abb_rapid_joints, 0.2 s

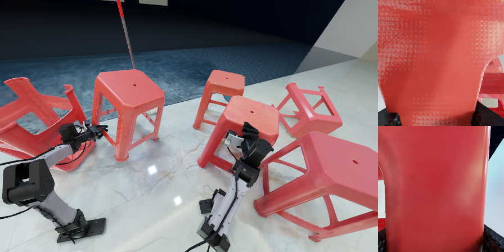R joints -46 40 62 -22 -29 -91, 230 -481 446, 96 -29 0, 0 2 100, 68. L joints 9 105 71 13 50 -55, 506 309 231, 71 -67 -23, -6 -38 92, 43. Camera -135 -100 879, 68 -17 -72, -17 -98 8
T_ROB_R: MoveAbsJ [-45.8,40.4,62.2,-21.7,-28.9,-91.1], vmax, fine, tool0;
T_ROB_R: g_MoveTo 68.2;
T_ROB_L: MoveAbsJ [9.1,104.6,70.7,12.9,50.2,-55.1], vmax, fine, tool0;
T_ROB_L: g_MoveTo 43.0;

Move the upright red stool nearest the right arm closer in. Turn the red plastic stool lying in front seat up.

T_ROB_R: MoveAbsJ [-46.0,41.4,62.5,-21.0,-29.1,-90.2], vmax, fine, tool0;
T_ROB_R: g_MoveTo 26.9;
T_ROB_L: MoveAbsJ [9.6,96.1,54.6,38.6,52.2,-65.7], vmax, fine, tool0;
T_ROB_L: g_MoveTo 0.0;
